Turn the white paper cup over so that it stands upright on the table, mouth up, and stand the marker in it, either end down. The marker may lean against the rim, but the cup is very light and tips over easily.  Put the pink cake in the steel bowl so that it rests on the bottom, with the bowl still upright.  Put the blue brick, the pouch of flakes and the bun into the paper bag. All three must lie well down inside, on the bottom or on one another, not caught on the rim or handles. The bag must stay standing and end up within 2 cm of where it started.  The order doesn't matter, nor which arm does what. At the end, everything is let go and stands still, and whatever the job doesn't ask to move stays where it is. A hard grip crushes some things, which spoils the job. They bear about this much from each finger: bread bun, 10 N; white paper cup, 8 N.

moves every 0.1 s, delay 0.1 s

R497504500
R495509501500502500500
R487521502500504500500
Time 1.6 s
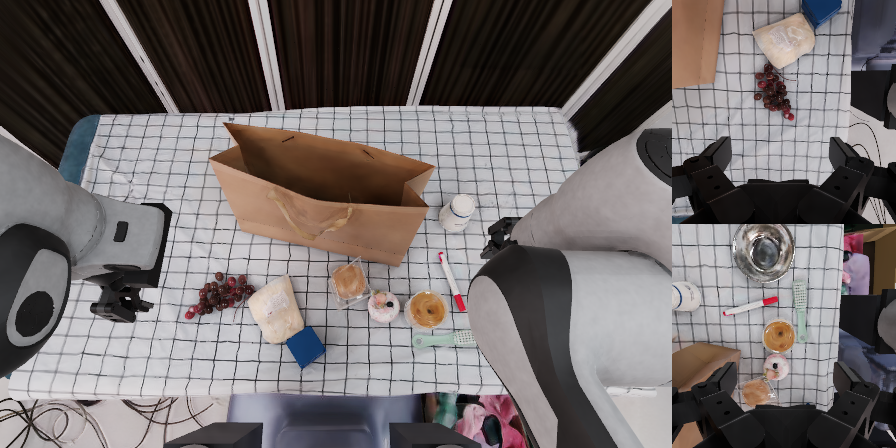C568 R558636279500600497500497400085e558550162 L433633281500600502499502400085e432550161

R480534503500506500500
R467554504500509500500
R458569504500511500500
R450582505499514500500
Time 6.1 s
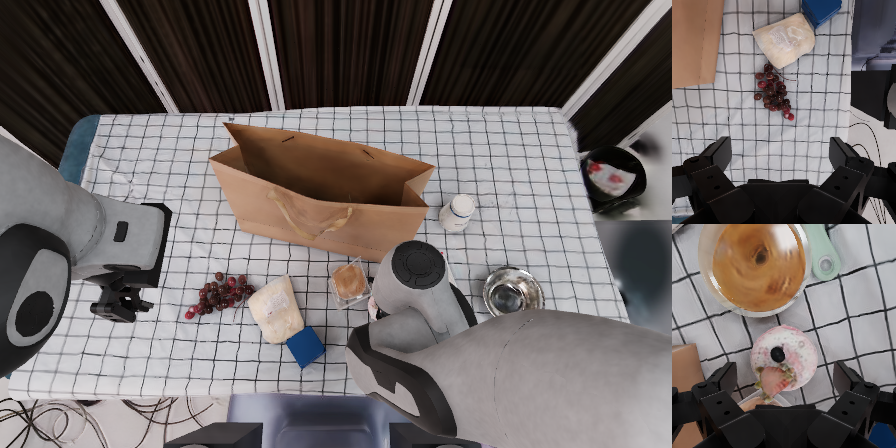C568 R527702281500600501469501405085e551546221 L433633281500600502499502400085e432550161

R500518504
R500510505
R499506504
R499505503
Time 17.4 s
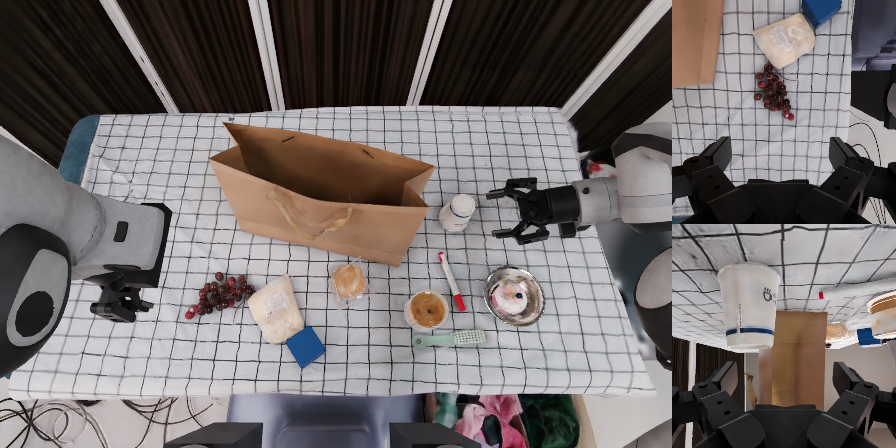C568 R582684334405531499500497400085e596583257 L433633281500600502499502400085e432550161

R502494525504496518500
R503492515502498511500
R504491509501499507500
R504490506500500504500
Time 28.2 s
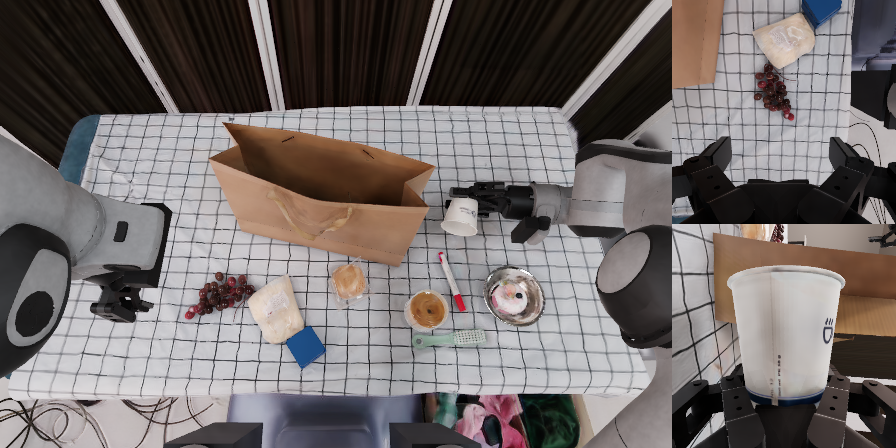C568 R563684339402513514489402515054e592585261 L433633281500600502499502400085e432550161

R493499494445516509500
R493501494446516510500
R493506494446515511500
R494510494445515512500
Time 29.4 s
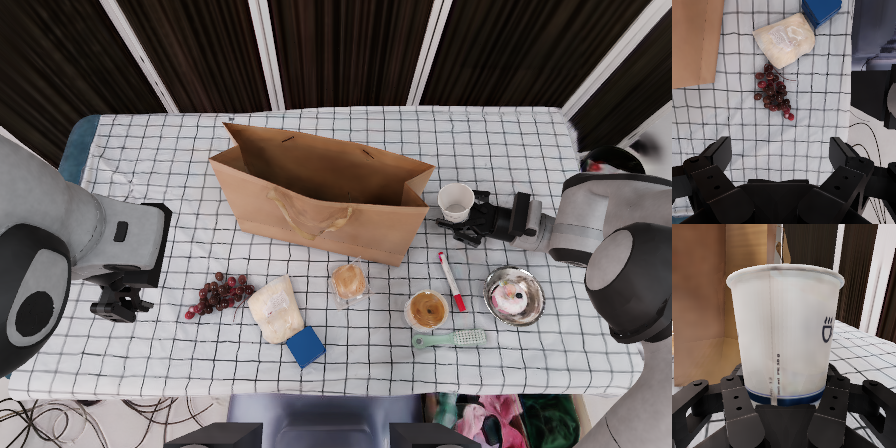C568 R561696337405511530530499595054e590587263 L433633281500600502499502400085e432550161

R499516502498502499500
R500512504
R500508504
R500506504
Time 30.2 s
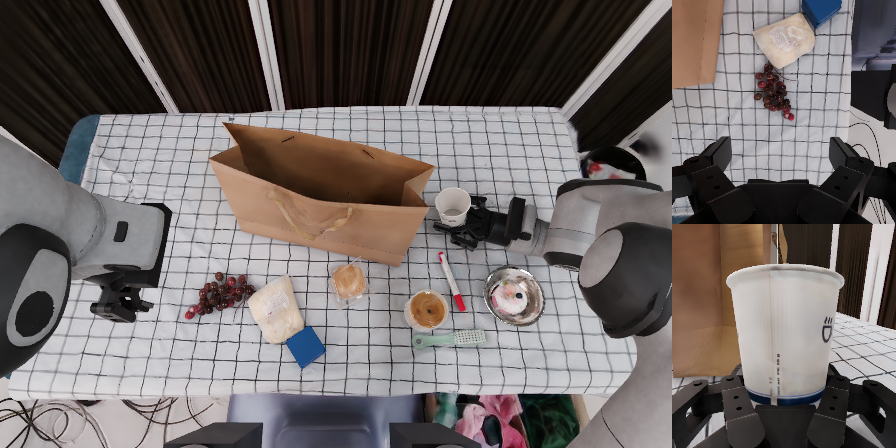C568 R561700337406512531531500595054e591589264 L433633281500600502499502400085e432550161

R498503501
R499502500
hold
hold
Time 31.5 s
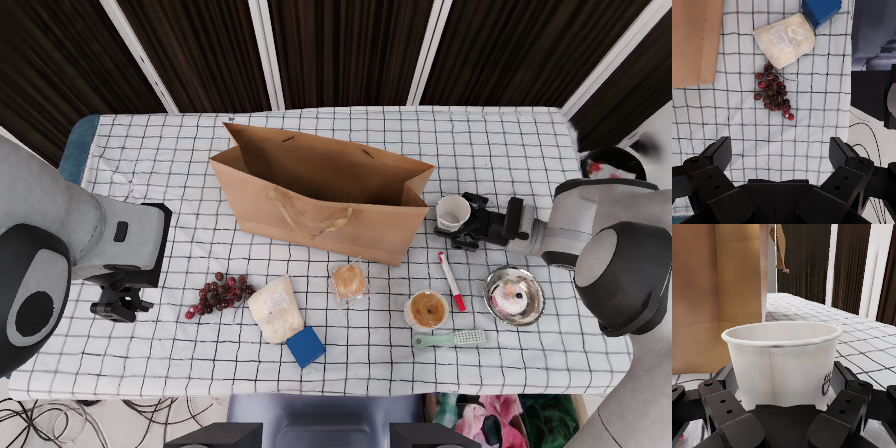C568 R561701338406513532532500595082e590590265 L433633281500600502499502400085e432550161

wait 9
R502499499
R505498498
R514496495
R523494492
R532486488502499498500
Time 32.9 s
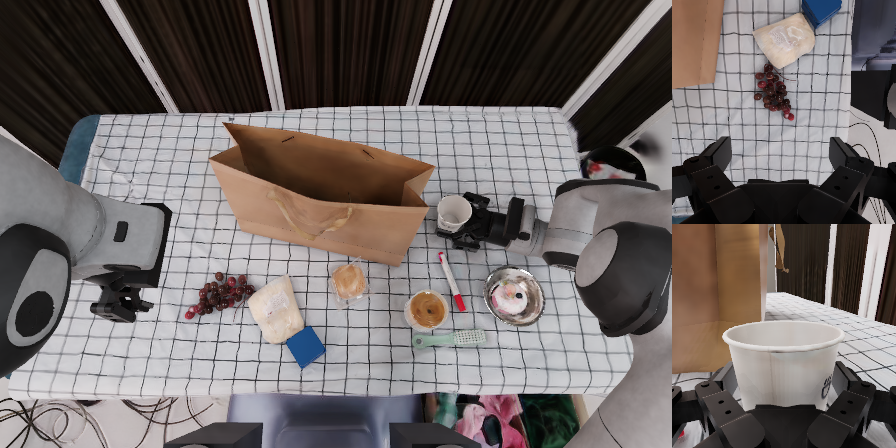C568 R563701338406513533533500594082e591589264 L433633281500600502499502400085e432550161

R537477484504498495500
R535464476508494490500
R532453470512491486500
R518442460516485481460
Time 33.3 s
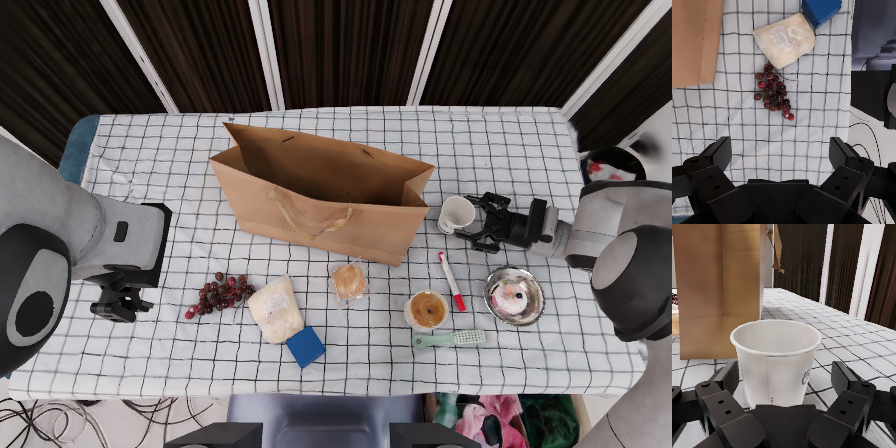C568 R575695335407518532531492595082e591583260 L433633281500600502499502400085e432550161

R506435450518481477460e469429458
R490433437520476475460
R479435428520472473470
R470439419520469472484
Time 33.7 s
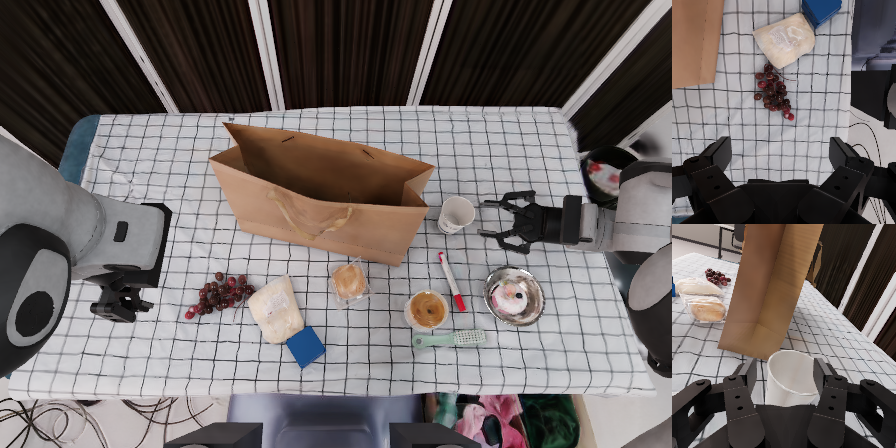C568 R578677322408534518506469595041e585567248 L433633281500600502499502400085e432550161

R466443414520467472495
R467446412520466473500
R468448412520466474500
R472454417521466474500
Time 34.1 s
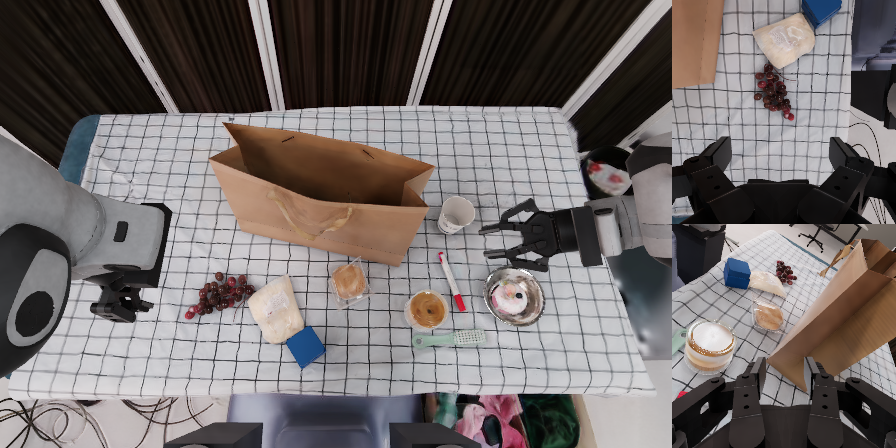C568 R568658298420559493460454579036e570548221 L433633281500600502499502400085e432550161

R474460423521466474500
R479478442521465473500
R483493460521464472500
R490518487521464472500
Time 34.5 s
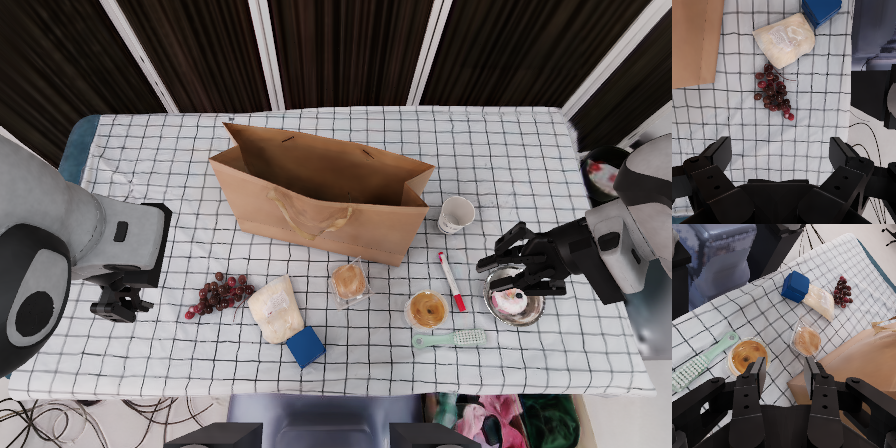C568 R563649284439578485429455554036e562542200 L433633281500600502499502400085e432550161

R496536508520463472500
R502556530519463473500
R507569544517462473500
R509572549514464475500
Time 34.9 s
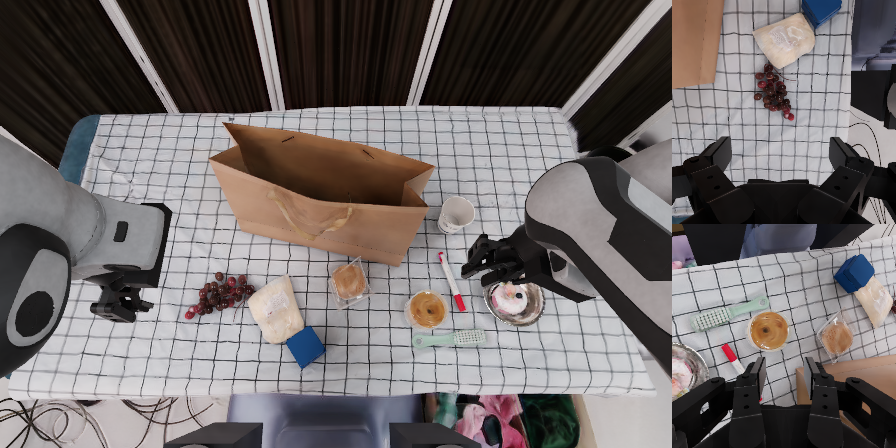C568 R561659291469595490406471516036e558542196 L433633281500600502499502400085e432550161

R510572550512466477500
R509564545509471481500
R508554540507475484500
R507538530505481489500
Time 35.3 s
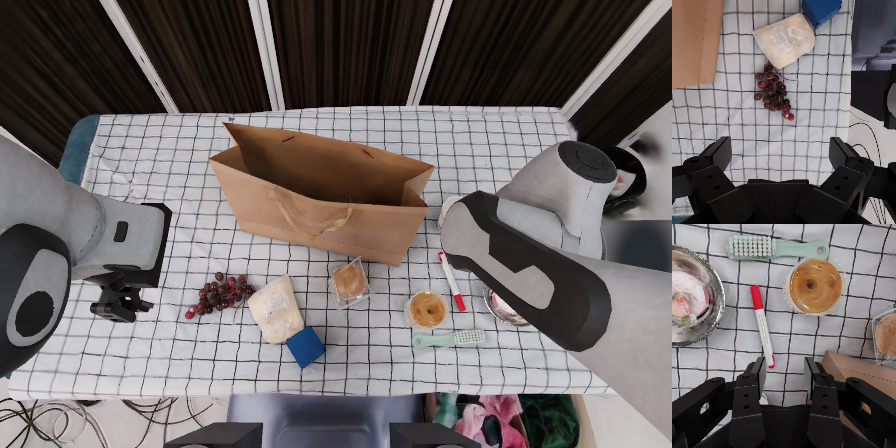C568 R563678304493600497401493486036e558543211 L433633281500600502499502400085e432550161

R505525523503486492500
R504513515502490495500
R504506509501493496500
R503503505500495497500
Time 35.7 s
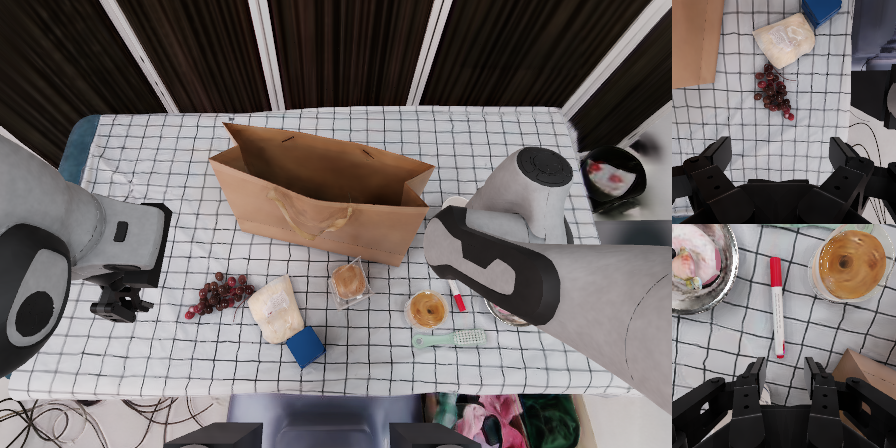C568 R564683309498600500403498477036e559545220 L433633281500600502499502400085e432550161

R502503503500496498500
R502503503500496498500
R502504502500496498500
R501504502499497499500
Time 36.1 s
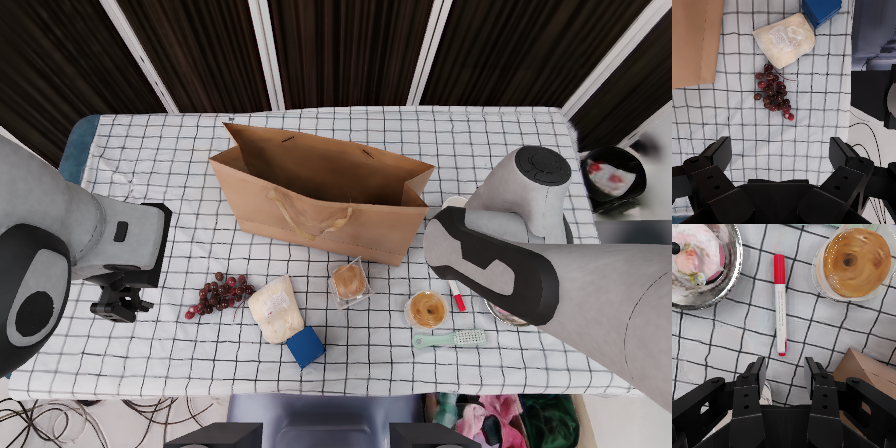C568 R564683309500600500403500475036e559545220 L433633281500600502499502400085e432550161

R501504502
R501503502
R501502502
hold
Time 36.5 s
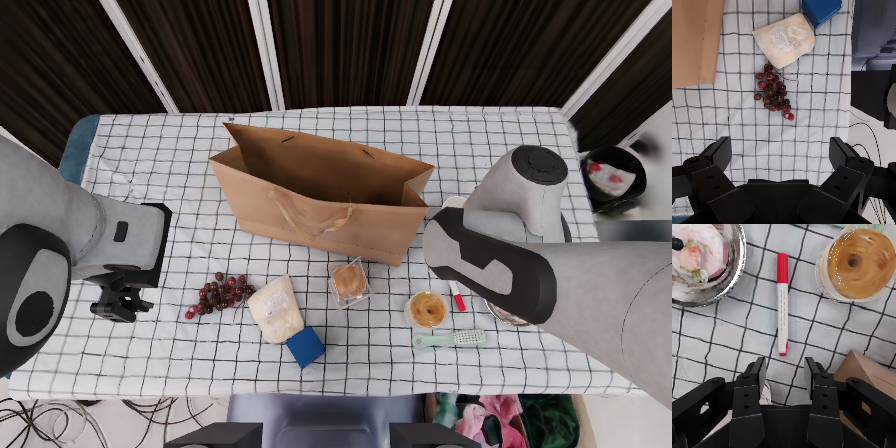C568 R564684310500600500404500473036e559545221 L433633281500600502499502400085e432550161

hold
hold
R501499498
R501499498
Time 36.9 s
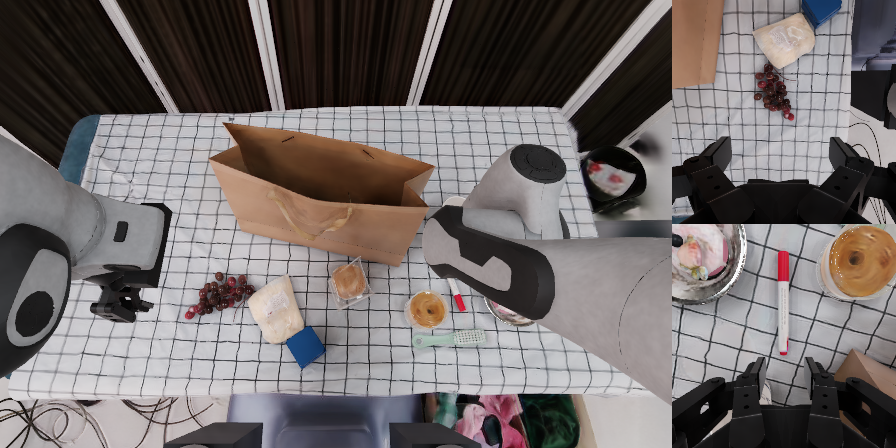C568 R564684310500600499404500474036e559546223 L433633281500600502499502400085e432550161

R501499498
R501499498
R501499498
R501499498
R500499498
R500499498
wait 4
R500502499
R500506499
R501518500
R501530500
R501543501
R501553502
R501555503
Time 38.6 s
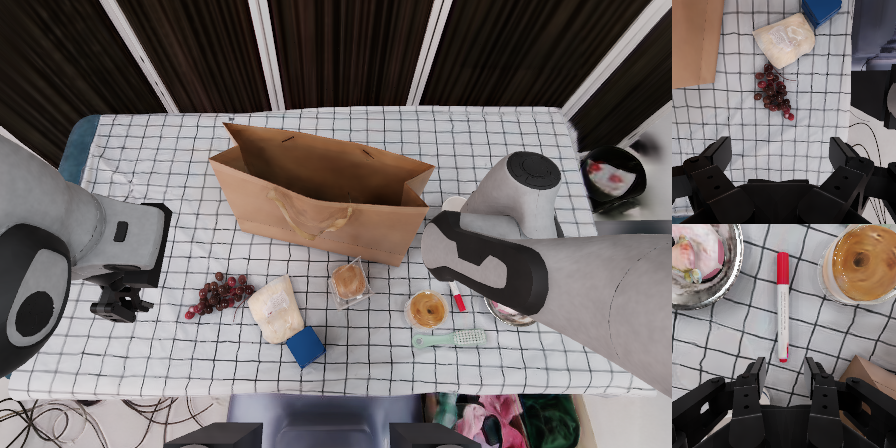C568 R564691309500600499404499473036e560548227 L433633281500600502499502400085e432550161

R502553503
R502542504
R503532506
R503520508
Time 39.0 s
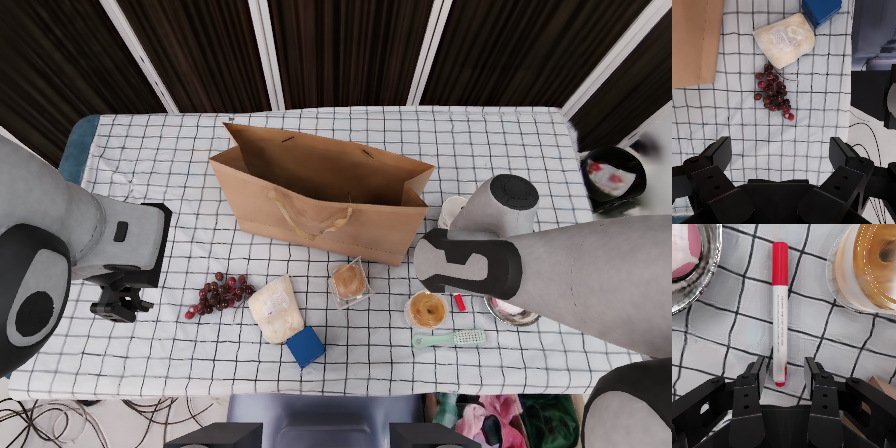C568 R564705308499600498404499473036e561552237 L433633281500600502499502400085e432550161

R503513509
R503508509
R503506508
R503506507
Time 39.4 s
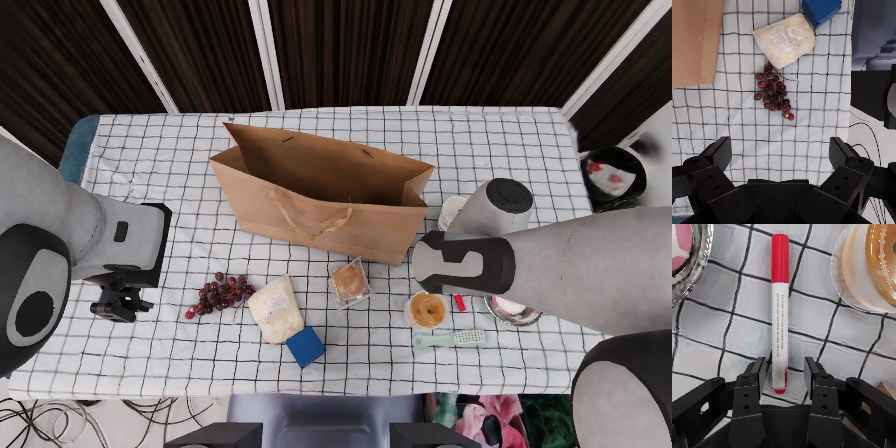C568 R564706308499600498404498473036e561554240 L433633281500600502499502400085e432550161

R503506506
R502506505
R501505504
R499504502
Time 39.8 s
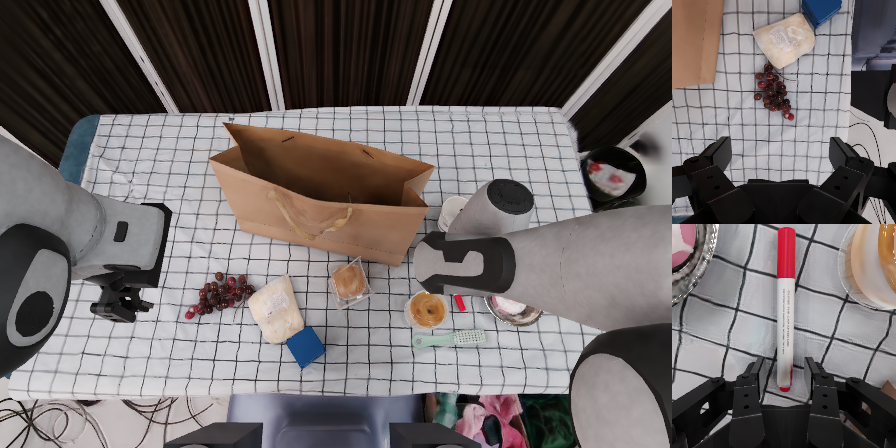C568 R565707309500600499404499473036e561554241 L433633281500600502499502400085e432550161

R498501502
R498499501
R498498500
R500498499
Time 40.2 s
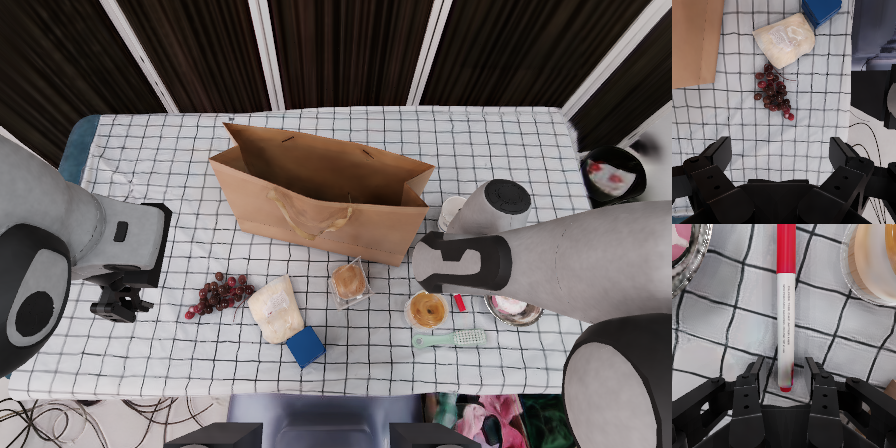C568 R565708310500600499404500473036e561555242 L433633281500600502499502400085e432550161

R501498498
R501498498
R501498498
R500498498
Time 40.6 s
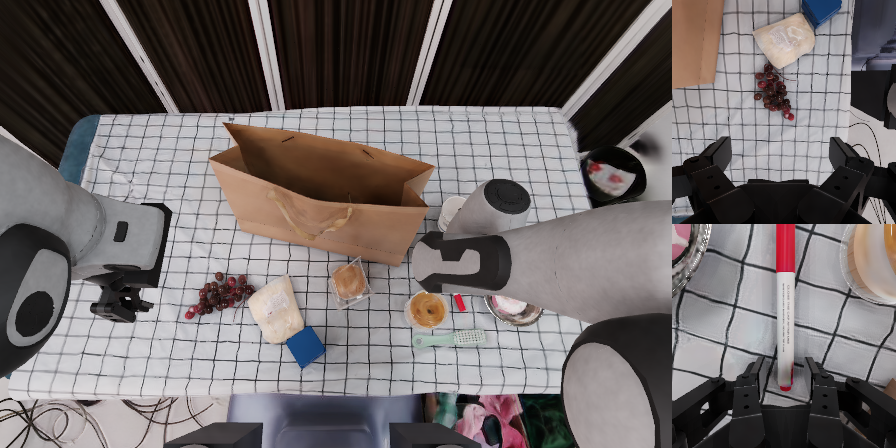C568 R565708310500600499404500474036e561555242 L433633281500600502499502400085e432550161

R500498498
R500498498
R500498498
R500498498
R500498498
R500498498
R500498498
R500498498
R500498498
R500498499
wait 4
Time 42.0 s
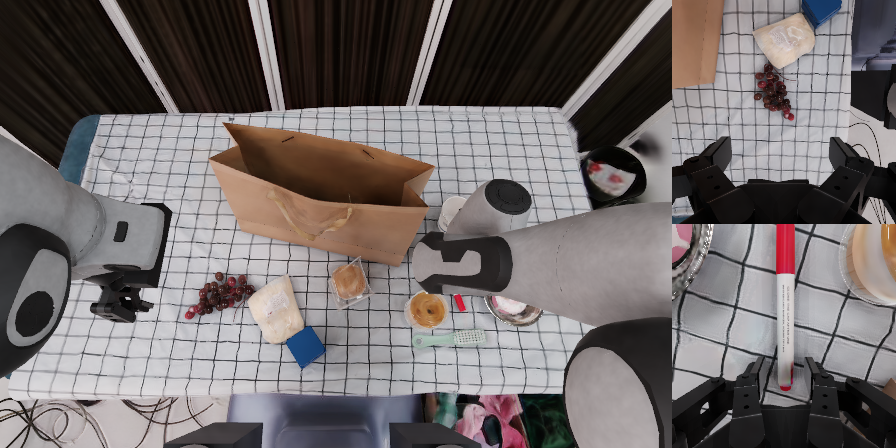C568 R565707310500600500404500474036e561555241 L433633281500600502499502400085e432550161

hold
hold
R500501500500499500464
R500501500500499500464
R500501500500500500465
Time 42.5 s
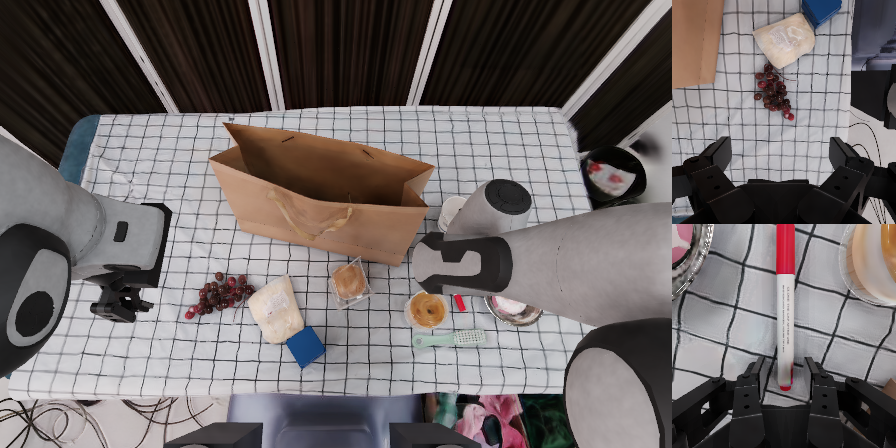C568 R565707310500600500404500473020e561555241 L433633281500600502499502400085e432550161

R500501500500500500481
R500501500500500500486
R500501500500500500486
R500501500500500500486
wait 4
R500497500
R500493500
R500482501502498502490
R499471502503495503490
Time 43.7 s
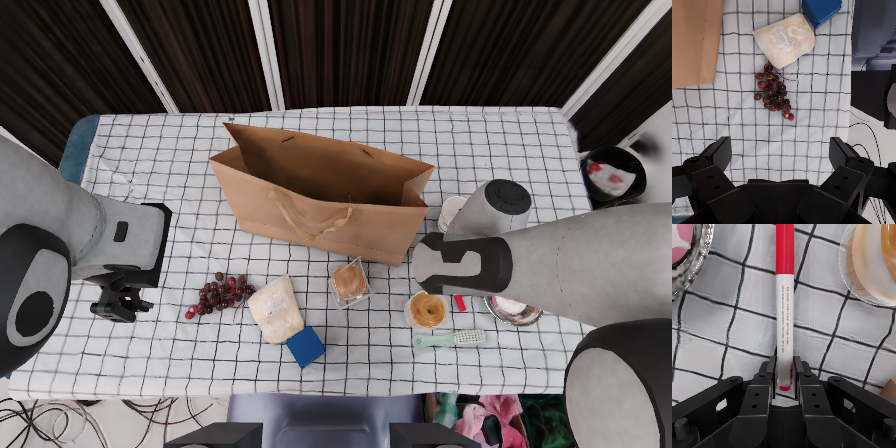C568 R565707310500600500404500473014e561554240 L433633281500600502499502400085e432550161

R499454504507490507490
R497442504511487511490
R497435505514482514490
R498433504516479515490
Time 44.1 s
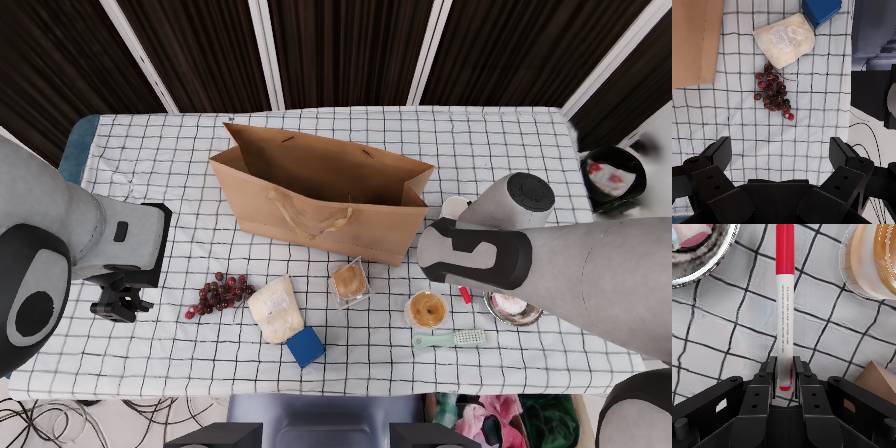C568 R564695313490599508408494461014e562550231 L433633281500600502499502400085e432550161

R498437506518477516490
R496453506515482513490
R494454510516480514490
R491455520519475518490
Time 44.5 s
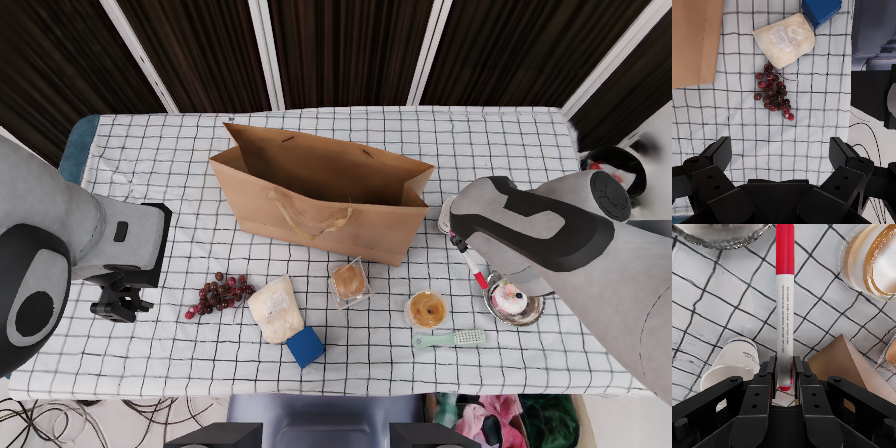C568 R564677315471593520422489438014e560545218 L433633281500600502499502400085e432550161

R490450531524470523490
R494451545526469525490
R497455554527469525490
R497467557524473522490
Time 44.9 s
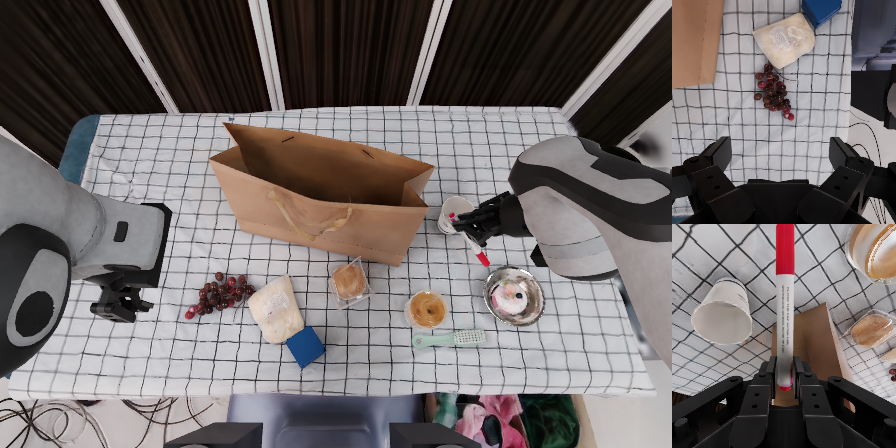C568 R562664321446580526446490417014e562545217 L433633281500600502499502400085e432550161

R496480558521476520490
R495493551515483516490
R495500543511488513490
R497502532507493509490
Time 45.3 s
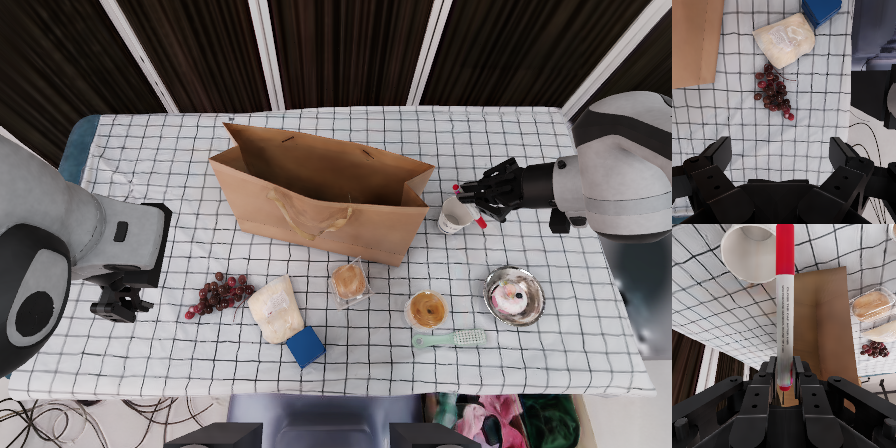C568 R562659332429566524466497406014e568548226 L433633281500600502499502400085e432550161

R497500523505497506490
R498497517504499505490
R498495513504500504490
R497495512504500504490
